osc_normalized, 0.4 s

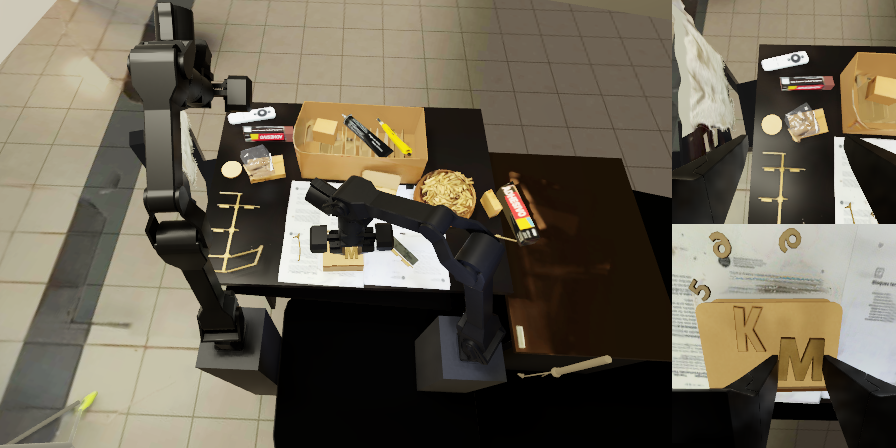R 202 8 49, -3 -4 -100, 7 -100 3, 28. L 392 303 334, 55 2 -84, 3 -100 0, 67. Camera -180 35 934, 46 1 -89, 4 -100 1

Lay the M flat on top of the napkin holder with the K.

[-0.002, -0.001, -0.018, -0.008, -0.009, -0.005, 0.00, 0.000, 0.000, 0.000, 0.000, 0.000, 0.000, -0.55]
